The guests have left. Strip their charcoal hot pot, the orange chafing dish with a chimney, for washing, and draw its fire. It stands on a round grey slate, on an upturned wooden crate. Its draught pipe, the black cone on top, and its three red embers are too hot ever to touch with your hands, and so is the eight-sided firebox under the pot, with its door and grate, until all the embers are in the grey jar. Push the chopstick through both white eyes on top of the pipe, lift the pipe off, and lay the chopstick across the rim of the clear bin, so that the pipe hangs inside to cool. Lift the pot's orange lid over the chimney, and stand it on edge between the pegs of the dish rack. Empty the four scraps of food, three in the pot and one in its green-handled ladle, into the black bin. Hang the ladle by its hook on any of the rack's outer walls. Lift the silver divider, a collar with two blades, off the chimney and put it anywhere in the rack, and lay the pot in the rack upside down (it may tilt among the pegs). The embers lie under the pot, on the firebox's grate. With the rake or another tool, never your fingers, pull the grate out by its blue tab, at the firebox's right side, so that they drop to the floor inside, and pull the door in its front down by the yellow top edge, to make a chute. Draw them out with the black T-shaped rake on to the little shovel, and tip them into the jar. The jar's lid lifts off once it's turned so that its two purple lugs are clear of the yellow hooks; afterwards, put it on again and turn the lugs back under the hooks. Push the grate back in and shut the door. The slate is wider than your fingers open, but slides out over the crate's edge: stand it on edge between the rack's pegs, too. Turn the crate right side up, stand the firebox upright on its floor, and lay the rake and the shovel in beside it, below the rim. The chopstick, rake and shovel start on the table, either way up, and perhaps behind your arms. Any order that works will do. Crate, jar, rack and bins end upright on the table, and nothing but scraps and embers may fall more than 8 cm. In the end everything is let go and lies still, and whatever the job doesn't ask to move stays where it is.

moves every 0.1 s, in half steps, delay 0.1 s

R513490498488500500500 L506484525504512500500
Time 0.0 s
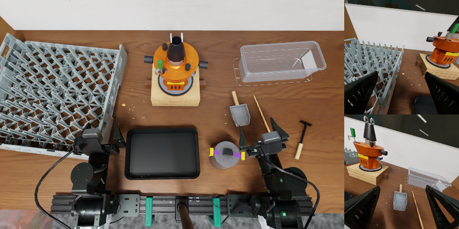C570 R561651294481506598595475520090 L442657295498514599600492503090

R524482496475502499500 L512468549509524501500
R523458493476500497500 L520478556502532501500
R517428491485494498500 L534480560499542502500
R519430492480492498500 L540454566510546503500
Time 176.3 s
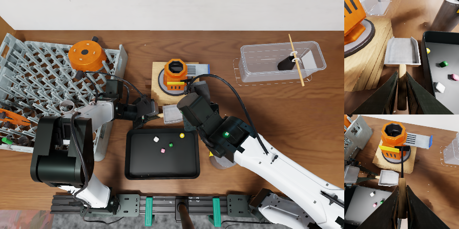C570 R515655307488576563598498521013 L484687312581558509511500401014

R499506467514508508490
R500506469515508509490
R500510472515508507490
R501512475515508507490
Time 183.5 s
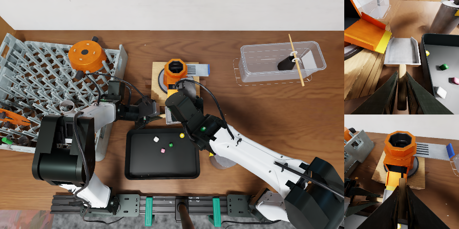C570 R506664322486565575599501517013 L486688311583555508509500400014

R493510519
R493516512
R494522510498500496490
R493522508
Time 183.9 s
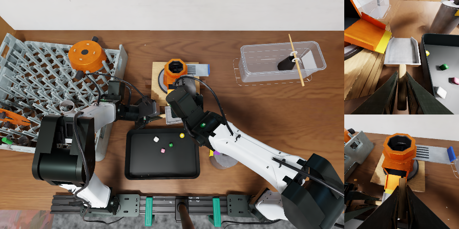C570 R506664324486565575598501517013 L486688311583555508509500400014

R494528506
R495532504496500495490
R499534502494500494490
R499532502494500494490
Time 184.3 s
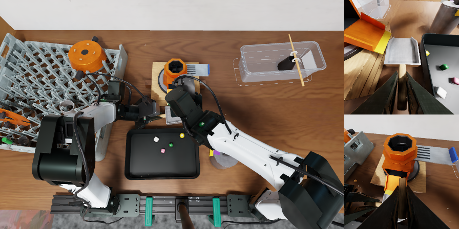C570 R505665325486565575598501517013 L486688311583555508509500400014

R499528502496500495490
R497526501496500495490
R500526500496500495490
R499524502496500495490
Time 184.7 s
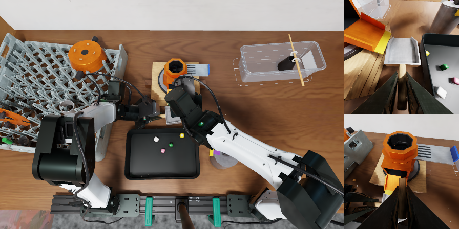C570 R505666325487565575598500517013 L486688311583555508509500400014

R500520500
R500512500
R501512498
R502510497
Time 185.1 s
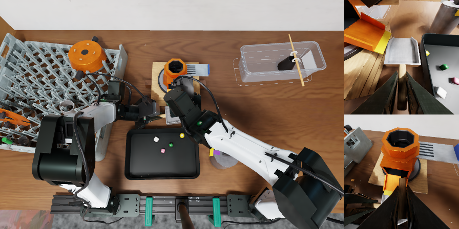C570 R505667325487566574599500517013 L486688311583555508509500400014

R502510497
R502510497
R502510497
R500508496
R500508496
R500508496
R500508496
R500508496
R502508497
R502508497
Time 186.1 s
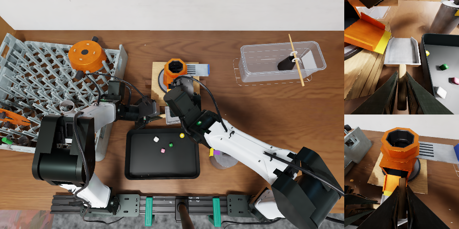C570 R505668326488565575599499517013 L486688311583555508509500400014

R502506497
R500506496
R502506497
R501506498
R501506498
R502506497
R503506476
R504506454
R506506443
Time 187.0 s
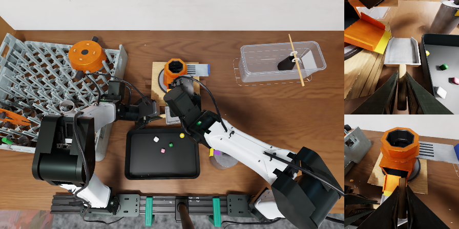C570 R505668325488566574599499517013 L486688311583555508509500400014

R504500442
R499480455503504507490
R499478455505504508490
R498476457504504509490
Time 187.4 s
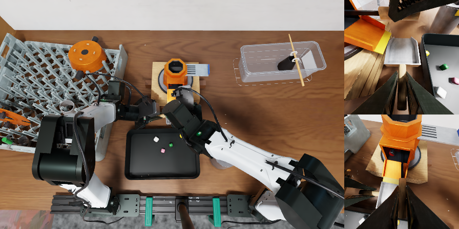C570 R506672317490568572598496518014 L486688311583555508509500400014

R500476458504504509490
R500476458505504510490
R500478458505504510490
R500478458507502509490
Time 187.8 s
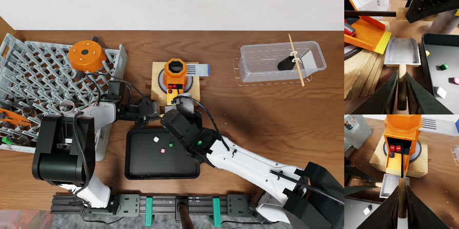C570 R506672310489569572598496518014 L486688311583555508509500400014

R500478458507504509490
R500476458507504509490
R500474458507504509490
R499470474507504511490
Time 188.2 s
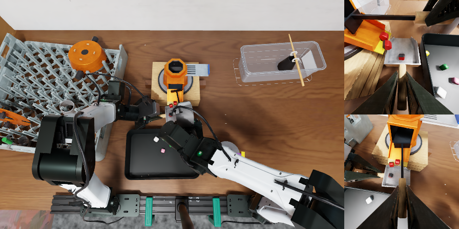C570 R506673303490570571598494519014 L486688311583555508509500400014

R499452478514506515490
R498436476519506516490
R492436486519506516490
R490438505517508517490
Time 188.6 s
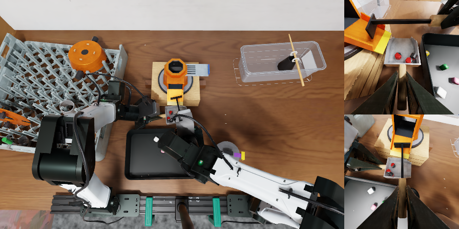C570 R506673297489570570598494521013 L486688311583555508509500400014

R490448517514508515490
R488450516514506515490
R488450516514506515490
R491450515514506515490
R491450515514506515490
R489450514514506515490
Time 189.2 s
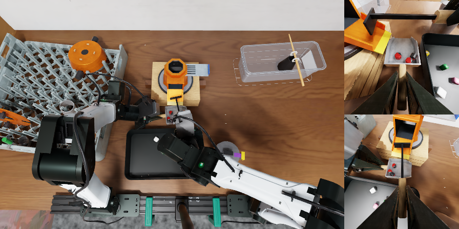C570 R506672297489569571598495521013 L486688311583555508509500400014

R492452514512506514490
R493460512509506512490
R492470509507504509490
R494484506504502505490
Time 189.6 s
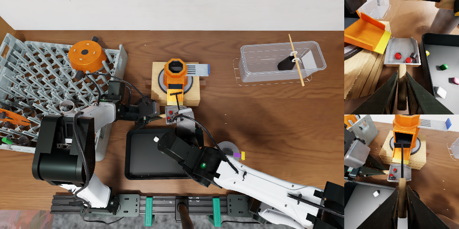C570 R505667298487566574598498518013 L486688311583555508509500400014

R497494501
hold
hold
hold
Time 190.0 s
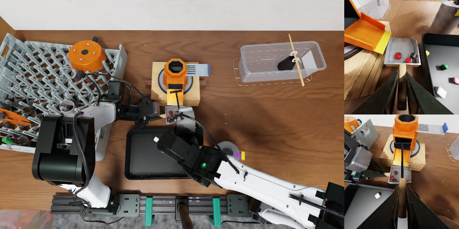C570 R505666299487564576598500517013 L486688311583555508509500400014

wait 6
R498492503485508502490 L500486493
R498484508470516503490 L499474486
R492478509461524507490 L488466481503498502490
R496492507454530507490 L480456483509496501490
R500504500450532505490 L465450484511492502490
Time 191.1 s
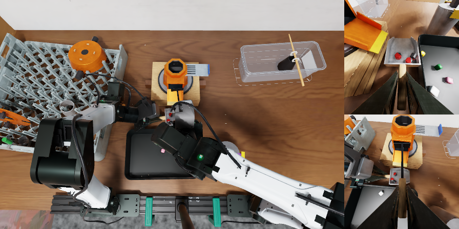C570 R505659299494574567599499510013 L486686309583555507509498400014

R499506497451532508490 L454452479509490501490
R512516491457536509490 L443452482509486501490
R526526483463538508490 L438454484509486501490
R543552479475538506490 L433454488511482502490
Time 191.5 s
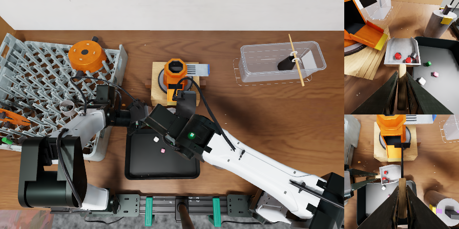C570 R507656298502586550600501494013 L479680305582556512516498401014

R552570480488536504490 L431456491512482500490
R555574479491528499490 L446464493512486500490
R548584482490518494490 L444460499513486501490
R533588492492512493490 L439454501513484501490
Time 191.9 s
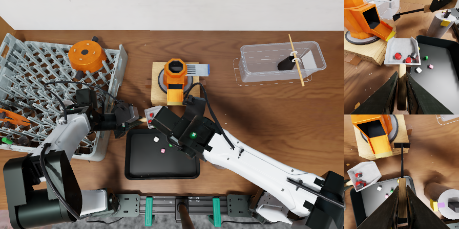C570 R512663295506589545598504479013 L469676303580556521526498404014

R530590492492506490490 L440452506515484502490
R527596490491506488490 L437450509517484503490
R523598493489504487490 L434448509517484503490
R524592491488504486490 L440450511519486504490
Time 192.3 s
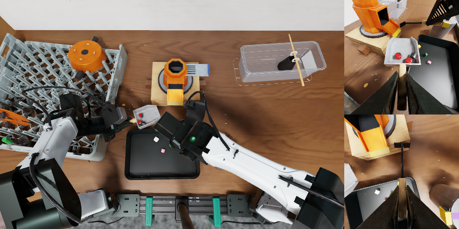C570 R511671295505589546597507477013 L460672301578556528536497407014

R512568491489502487490 L462458512519494504490
R500546493491502488490 L481466512516498505490
R493534496492502490490 L488470512514500504490
R484524500495500492490 L490472513512498503490
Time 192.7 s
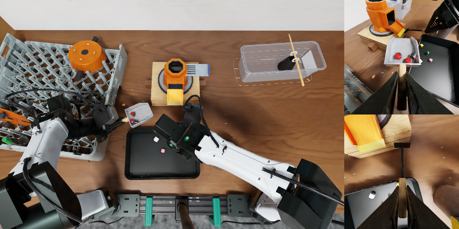C570 R511678295507589544597504476013 L455670301576556533540499408014

R486516501496500495490 L490472513512498503490
R497520498495500492490 L490472513512498503490
R509522493493500491490 L495482509508500502490
R513524489495500490490 L502496501501500498490
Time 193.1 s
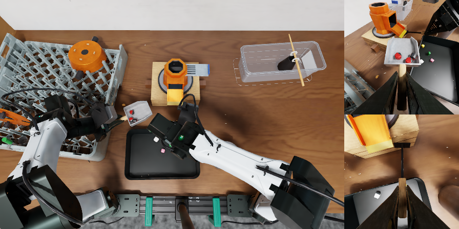C570 R507677296506589545597506477013 L454668302575556535540503409014

R516524489495500490490 L506508494495500497490
R519524488493500491490 L508514491493500496490
R521524489495500490490 L508516491491500495490
R522524487495502490490 L508514491491500495490
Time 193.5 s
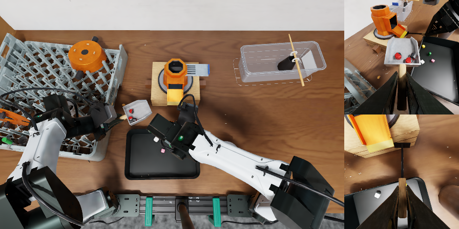C570 R507677296506589545597506477013 L454667303575555536540504409014

R522524487493502489490 L508514491491500495490
R521524489495500490490 L508516491490500497490
R520524491493500491490 L508516491490500497490
R521524489495500490490 L508516491492500498490
R520524491495500490490 L505516491492500498490
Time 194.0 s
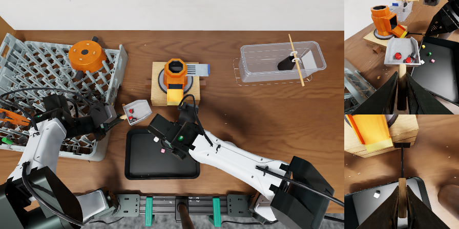C570 R507678296506589545597505477013 L454667302576555536540504409014

R516522493495500492490 L505514491492500498490
R512516496497500493490 L503510495
R508512498 L502506497
R504508500
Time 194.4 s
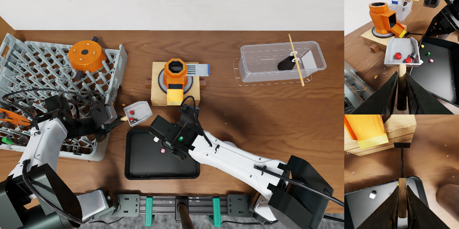C570 R509679295509590543597502477013 L454669302576555534541501409014

R503504499
hold
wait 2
R483500501
R464500502
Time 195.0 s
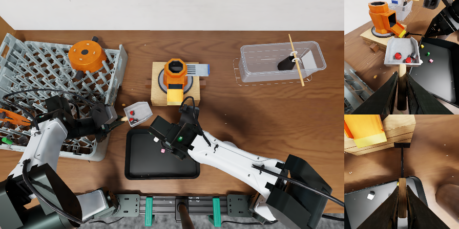C570 R509680295510590543597500477013 L454669301576555534541500409014

R444496504
R427482510504500509490
R427476512505502510490
R431478510505502510490
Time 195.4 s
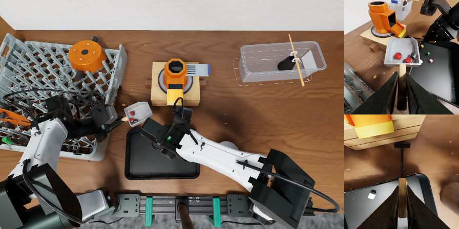C570 R504683294513590541597496478013 L455669301576555534541500409014

R446482508505502510490
R459482506504502509490
R476456509504496509490
R482430510504490512490
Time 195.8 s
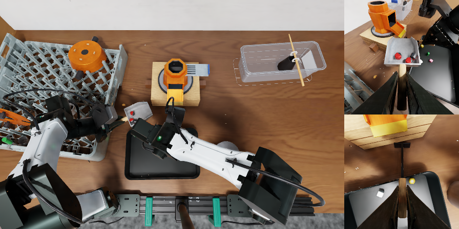C570 R499682294512590541597497477013 L455669301576555534541500409014

R488416509503486514490
R488402512503486518490
R487396513505484519490
R490400513504484516490
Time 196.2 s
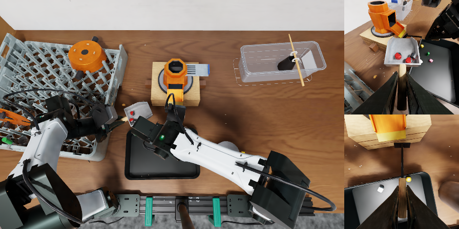C570 R500676294511590541598496483013 L455669301576555534541500409014

R492410516504482516490
R492414525504482516490
R497418533507484516490
R495420536507482516490
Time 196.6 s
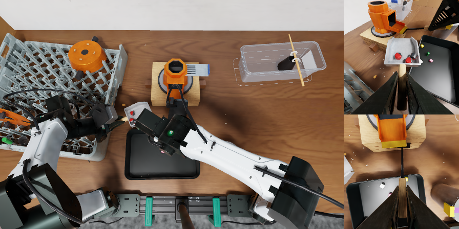C570 R502668295507591541599497490013 L455669301576555534541500409014

R493430538505484515490
R492438537505486515490
R489446531506488513490
R487452525506490513490
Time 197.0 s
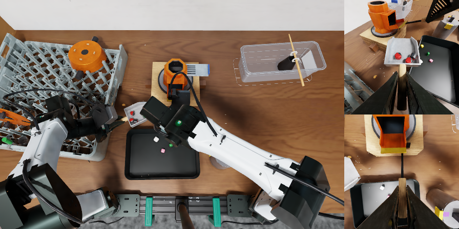C570 R504664300505591541600497496013 L455669301576555534541500409014

R486452527508492514490
R484452530507492516490
R485452533507492516490
R482456526508496514490
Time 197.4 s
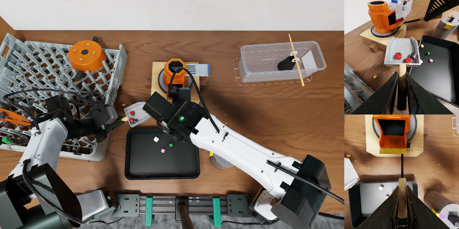C570 R505663301504592540600496500013 L455669301576555534541500409014

R481462519510498511490
R481464516510498511490
R481464516510500511490
R483464517510500511490
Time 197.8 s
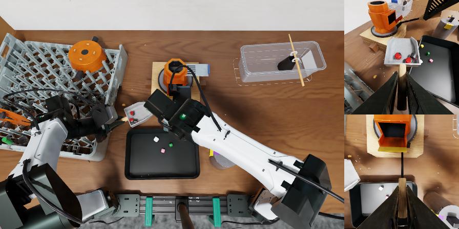C570 R505663302503592540600496501013 L455669301576555534541500409014

R483464517510500511490
R483464517510500511490
R483464517510500511490
R486468515508500510490
R492478509506500506490
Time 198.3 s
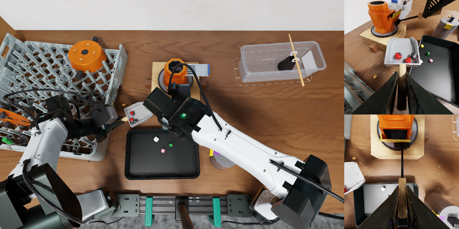C570 R503660303501591542600499501013 L455669301576555534541500409014

R498488503
R500492500
R500492500
R500492500
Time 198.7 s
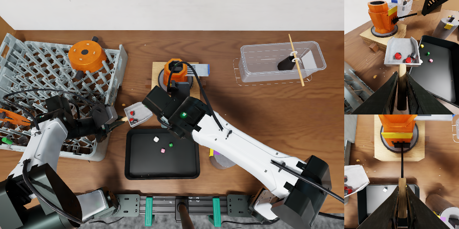C570 R503659304500590543600500500013 L455669301576555534541500409014

R500494500
R501496498
hold
hold
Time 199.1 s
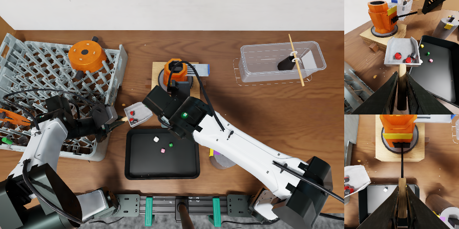C570 R503658304499590544600501501013 L455669301576555534541500409014

hold
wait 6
R525502485500490500490
R554502472501480498490
R556504468499480495490
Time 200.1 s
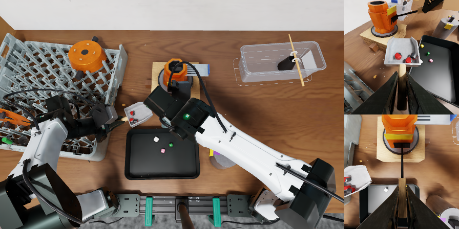C570 R504657304497589545600502503013 L455669301576555534541500409014

R560504470497476493490
R561512469497470493490
R570478469491478495490
R564436475489488496490
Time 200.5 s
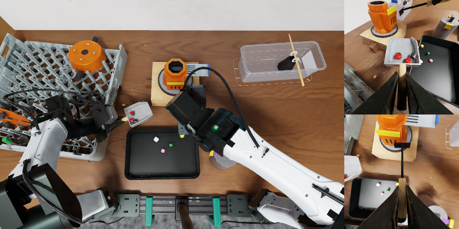C570 R514654300493588547599501513013 L455669301576555534541500409014

R559426503481498496490
R549422532481504500490
R544456555481500500490
R534494564481494500490
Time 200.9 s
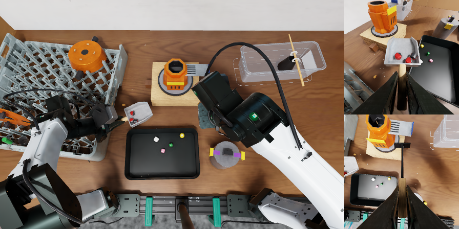C570 R527640301496591542599499511013 L455669301576555534541500409014

R532516563479490499490
R533518562479488499490
R532512563481486500490
R529514564481486500490
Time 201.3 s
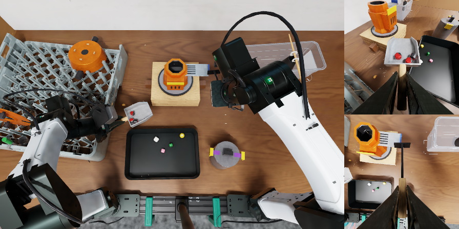C570 R535638313497593536599499510013 L455669301576555534541500409014

R530518567481488500490
R532524568483488501490
R531526565483488501490
R522554541486490503490
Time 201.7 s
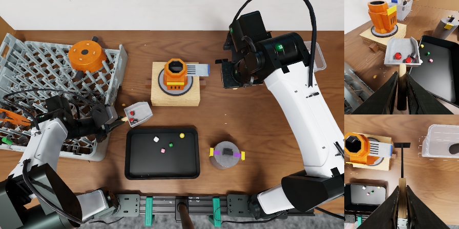C570 R543638325498595531599498512013 L455669301576555534541500409014

R513580522491490504490
R504582500488492504490
R492578481486494503490
R480562486492496505490
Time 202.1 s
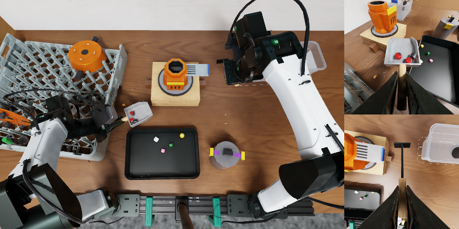C570 R546647331498596529599498515013 L455669301576555534541500409014

R475558483493498503490
R476544481492498502490
R469528481492498502490
R468516488493500503490
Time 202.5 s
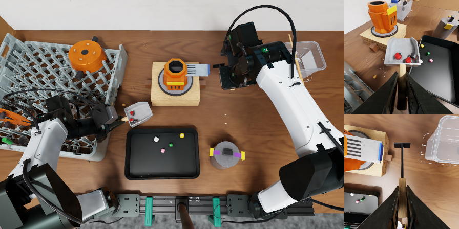C570 R544654331497596529599498517013 L455669301576555534541500409014

R467516492495502501490
R470516496495502501490
R472516500493502500490
R476516502494504499490
